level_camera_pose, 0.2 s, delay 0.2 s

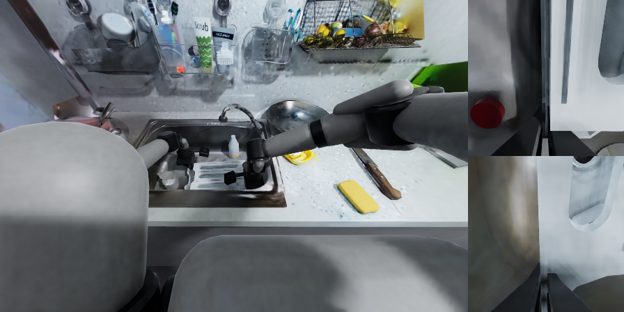R 72 559 351, 4 100 0, -6 1 100, 4. L -212 584 492, 11 99 1, 7 0 -100, 4. Base. Camera 441, -1 72 70, 100 1 0
R518640338504600500494501600004 L447646373511599501507500400004 B500500500

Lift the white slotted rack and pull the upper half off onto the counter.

R518634338504600500493500600000 L447640373511599501507500400000
